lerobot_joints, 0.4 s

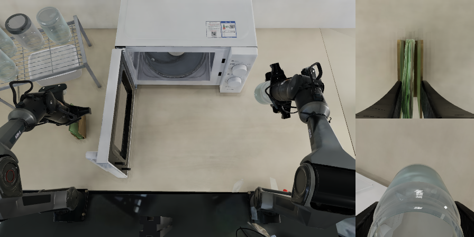R joints -11 83 -52 8 38 62, 335 -338 155, 44 -1 -90, -88 -23 -43, 74. L joints 5 85 -42 0 40 -5, 270 327 87, 19 4 -98, 18 -98 0, 19. Camera -47 -48 866, 38 2 -93, 1 -100 -2
{"right_j1.pos": -11.3, "right_j2.pos": 82.6, "right_j3.pos": -52.4, "right_j4.pos": 7.7, "right_j5.pos": 37.6, "right_j6.pos": 62.5, "right_grip.pos": 75, "left_j1.pos": 4.5, "left_j2.pos": 85.4, "left_j3.pos": -41.6, "left_j4.pos": 0.3, "left_j5.pos": 39.5, "left_j6.pos": -4.5, "left_grip.pos": 19}

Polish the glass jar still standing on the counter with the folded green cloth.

{"right_j1.pos": -10.2, "right_j2.pos": 64.7, "right_j3.pos": -40.1, "right_j4.pos": 11.0, "right_j5.pos": 29.4, "right_j6.pos": 64.9, "right_grip.pos": 33, "left_j1.pos": 4.8, "left_j2.pos": 85.2, "left_j3.pos": -41.6, "left_j4.pos": 0.2, "left_j5.pos": 39.0, "left_j6.pos": -4.2, "left_grip.pos": 0}
